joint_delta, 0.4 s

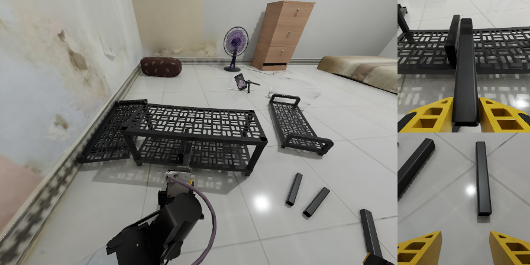R joints -101 76 30 -16 -43 -52, 62 -500 80, 61 -47 -64, -61 -79 0, 46. L joints -54 70 25 15 -44 -21, 277 33 148, 93 -9 -36, -11 -99 -3, 22. Camera 59 -2 547, 76 -5 -65, -4 -100 3

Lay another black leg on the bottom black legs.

R476607511616460499501 L555626573549565518479
